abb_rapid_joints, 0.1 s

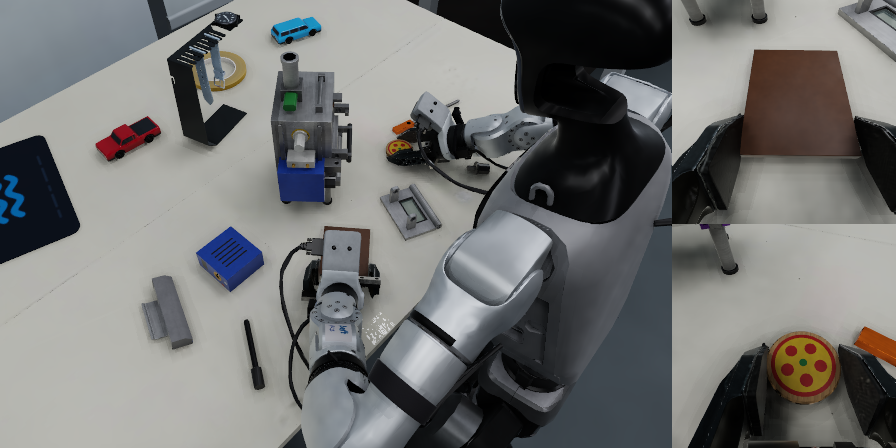R joints -11 -56 33 -9 53 7 -12, 310 -171 10, 83 27 -49, 32 -95 1, 47. L joints -10 68 -46 -21 -41 1 -4, 220 79 10, 51 -69 -51, -80 -59 0, 72. Camera -78 437 711, 40 -46 -79, -75 -66 0
T_ROB_R: MoveAbsJ [-11.0,-55.8,32.7,-9.1,52.8,6.7,-11.7], vmax, fine, tool0;
T_ROB_R: g_MoveTo 47.3;
T_ROB_L: MoveAbsJ [-10.1,68.0,-45.9,-21.2,-40.6,1.4,-3.6], vmax, fine, tool0;
T_ROB_L: g_MoveTo 71.8;

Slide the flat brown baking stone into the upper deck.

T_ROB_R: g_MoveTo 4.2;
T_ROB_L: MoveAbsJ [-10.1,72.7,-43.6,-27.5,-44.8,3.7,-2.1], vmax, fine, tool0;
T_ROB_L: g_MoveTo 30.8;
